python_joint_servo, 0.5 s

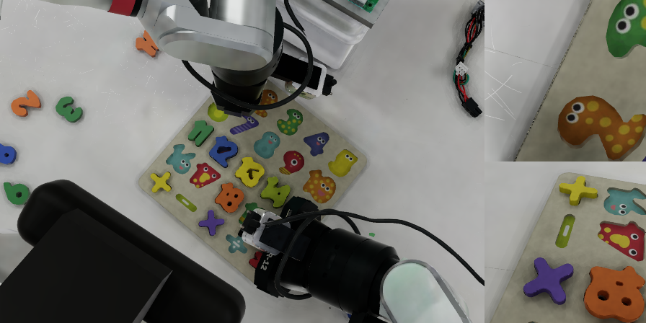R joints -35 -49 58 -94 73 -36 -2, 200 -28 20, -11 82 -56, 99 13 0, 0. L joints -77 36 -74 -75 -114 -68 -80, 367 94 18, 0 0 -100, -95 -33 0, 44. Camera 148 -45 826, 15 10 -98, 54 -84 0
right.servo_j([-0.606, -0.851, 1.004, -1.637, 1.276, -0.631, -0.031])
right.gripper.move(0.000)
left.servo_j([-1.335, 0.633, -1.299, -1.310, -1.991, -1.185, -1.395])
left.gripper.move(0.044)

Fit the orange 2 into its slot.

right.servo_j([-0.607, -0.854, 1.009, -1.635, 1.282, -0.629, -0.024])
left.servo_j([-1.348, 0.664, -1.293, -1.361, -1.980, -1.208, -1.410])
left.gripper.move(0.042)
